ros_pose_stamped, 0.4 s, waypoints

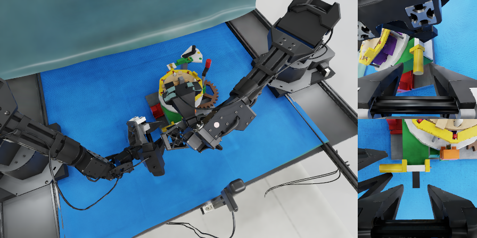R -115 16 103, 49 -1 -87, 2 -100 3, 35. L -80 67 77, 38 -86 -34, -71 -4 -71, 37. Camera -331 135 646, 42 -20 -89, -39 -92 2
right_pose: {position: {x: -0.1145, y: 0.0155, z: 0.1033}, orientation: {x: 0.967, y: 0.014, z: 0.255, w: 0.010}}
right_gripper: {position: 0.0349}
left_pose: {position: {x: -0.0800, y: 0.0675, z: 0.0770}, orientation: {x: 0.442, y: -0.689, z: 0.568, w: 0.085}}
left_gripper: {position: 0.0369}

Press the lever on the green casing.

right_pose: {position: {x: -0.1152, y: 0.0161, z: 0.1041}, orientation: {x: 0.967, y: 0.014, z: 0.254, w: 0.009}}
right_gripper: {position: 0.0367}
left_pose: {position: {x: -0.0851, y: 0.0778, z: 0.0800}, orientation: {x: 0.439, y: -0.691, z: 0.567, w: 0.086}}
left_gripper: {position: 0.0378}
